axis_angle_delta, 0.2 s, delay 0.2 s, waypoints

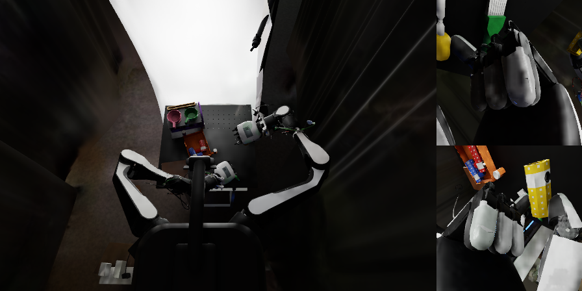R 400 -207 114, -22 5 -97, 17 -98 -9, 25, tips 37 96 70, 38 46 75, 23 74 6, 39 72 -7, 54 70 -19. L 244 -75 10, -23 -15 -96, 58 -82 -1, 13, tips 35 -94 73, 35 -53 74, 19 -74 13, 34 -73 -1, 48 -73 -14. Camera -162 -47 1163, 46 -2 -89, -7 -100 -1

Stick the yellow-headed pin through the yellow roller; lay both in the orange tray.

right position: 0.0 0.0 0.1; rotation: 0.94 0.30 0.15 0.3; gripper: 0.0; thumb: 0.0 0.0 0.0; index: 0.0 0.0 0.0
left position: 0.5 0.1 1.5; rotation: 0.09 0.94 0.33 0.6; gripper: 0.0
